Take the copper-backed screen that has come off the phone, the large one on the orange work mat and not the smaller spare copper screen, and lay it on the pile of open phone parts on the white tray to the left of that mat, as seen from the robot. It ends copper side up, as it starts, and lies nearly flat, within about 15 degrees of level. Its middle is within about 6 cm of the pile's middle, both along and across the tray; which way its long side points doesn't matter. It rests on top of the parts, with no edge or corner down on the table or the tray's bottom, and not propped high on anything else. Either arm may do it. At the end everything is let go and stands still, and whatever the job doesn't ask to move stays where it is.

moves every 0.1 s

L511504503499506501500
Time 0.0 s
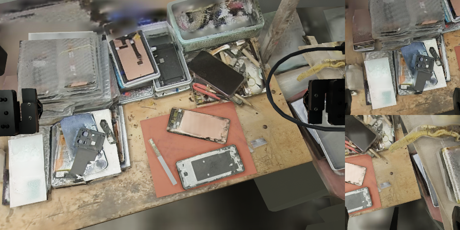C568 R571628310501588547600498502098 L431629305499589546600501502098

L523508506498511503500
L534512509496517504500
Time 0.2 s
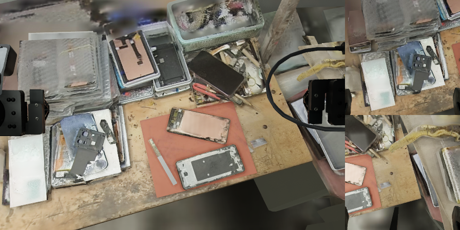C568 R571628310501588547600498502098 L435630306501589545600501495098

L538514510496520505500
L525511508497515505500
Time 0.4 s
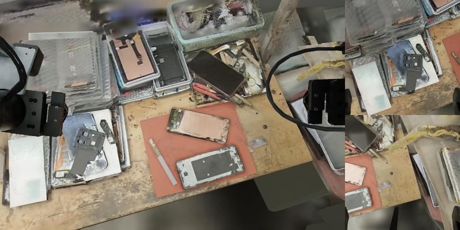C568 R571628310501588547600498502098 L442632307505590543599502483098

L525513509496515506500
L528514510496517506500
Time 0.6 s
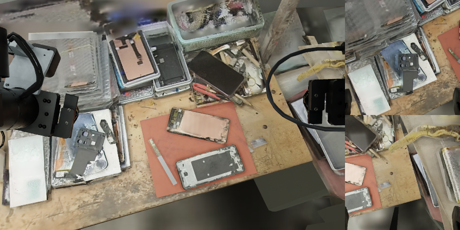C568 R571628310501588547600498502098 L446633308506591541597505476098

L523512509497514505500
L527513509497516505500
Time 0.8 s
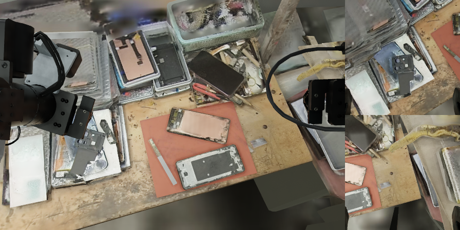C568 R571628310501588547600498502098 L452636309508592538594506467098

L529514509497518506500
L524511508497515505500
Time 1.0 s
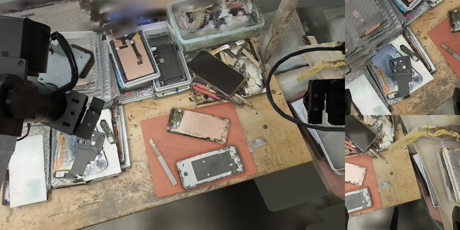C568 R571628310501588547600498502098 L456637310508593536591508459098

L528514509496517505495
L529514509496518506495
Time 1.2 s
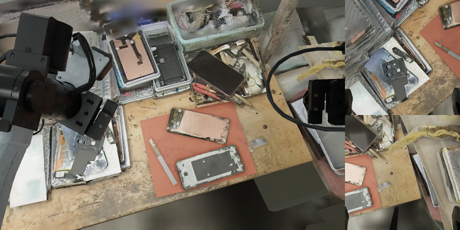C568 R571628310501588547600498502098 L461640311509594533587508451095

L524510508498515505500
L529510509498517505500
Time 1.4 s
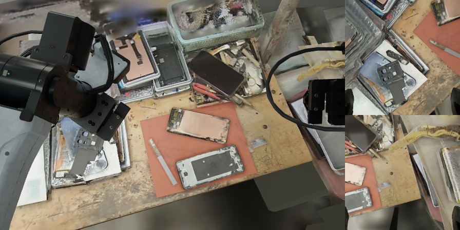C568 R571628310501588547600498502098 L466643312510595529581509443094

L530509511499518504500
L525506510499515504500
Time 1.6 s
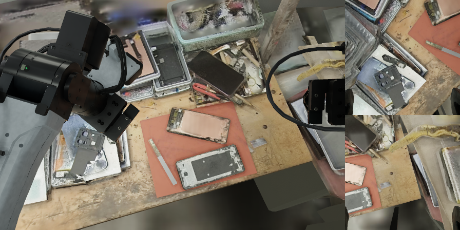C568 R571628310501588547600498502098 L470645313510596526576510436094

L528509511499517504500
L531509511499519504500
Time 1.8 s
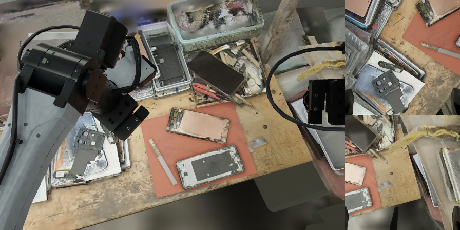C568 R571628310501588547600498502098 L475647314510597524571510430094

L525506510499516503500
L529510510498518504495
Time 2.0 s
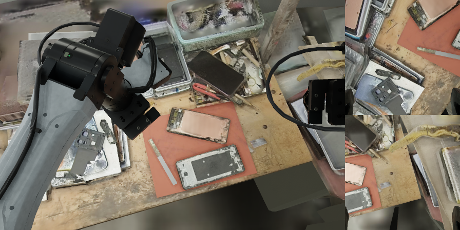C568 R571628310501588547600498502098 L480650315510597522563510423093

L531512510498519504495
L525508508499516503500
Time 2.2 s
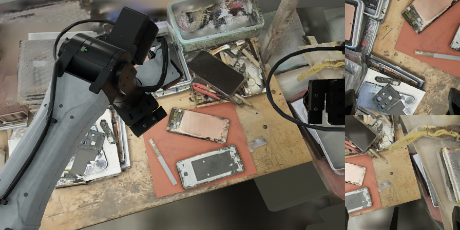C568 R571628310501588547600498502098 L484652317510598519556510418090

L528512508498518504500
L530513509497520504500
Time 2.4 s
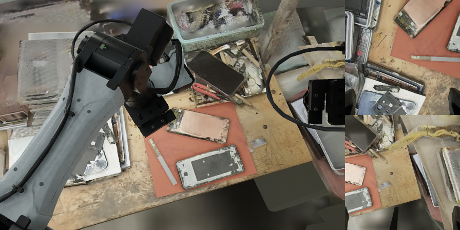C568 R571628310501588547600498502098 L489654318510598517549510413090

L525510508498517504500
L527515506496518505500
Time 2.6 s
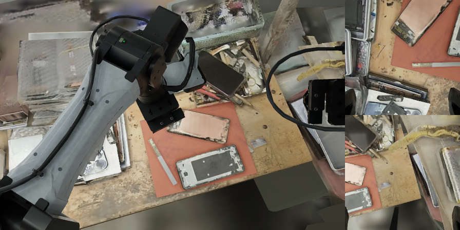C568 R571628310501588547600498502098 L493657320510598515541510409090

L528517504495520505500
L523513505497517504500
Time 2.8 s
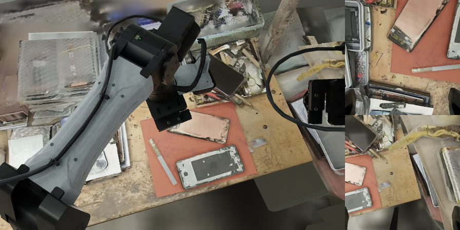C568 R571628310501588547600498502098 L498659321509599513532510406090

L524518503495518505500
L525521502495520505500
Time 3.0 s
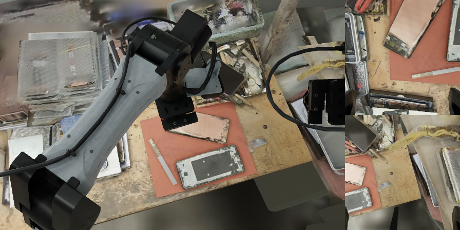C568 R571628310501588547600498502098 L502662322508599511524509403090

L521516503496517504500
L522522501495519505500
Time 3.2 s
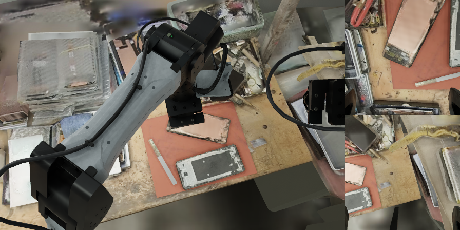C568 R571628310501588547600498502098 L506666323507599509515508401090

L523524502494520505500
L519519503495517504500
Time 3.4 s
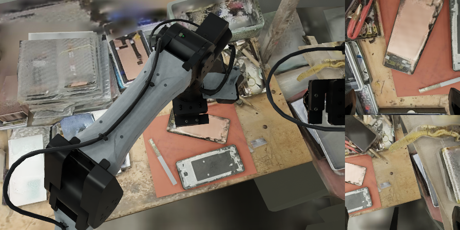C568 R571628310501588547600498502098 L511669325506600507506507400090

L517525500494518505500
L513526496494518506500
